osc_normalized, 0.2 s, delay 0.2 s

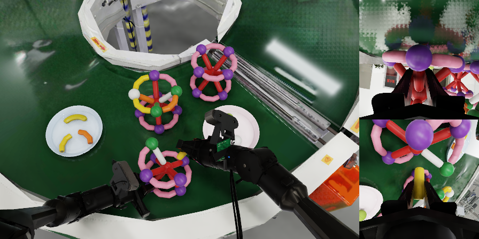R 303 -50 151, 43 54 -73, 9 77 63, 16. L 257 37 42, 40 -81 -43, 87 48 -9, 17. Camera 52 -24 838, 44 -2 -90, -6 -100 -1

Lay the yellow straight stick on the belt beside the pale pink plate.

[0.003, 0.000, -0.003, 0.000, 0.000, 0.000, 1.00, 0.000, 0.000, 0.000, 0.000, 0.000, 0.000, 1.00]
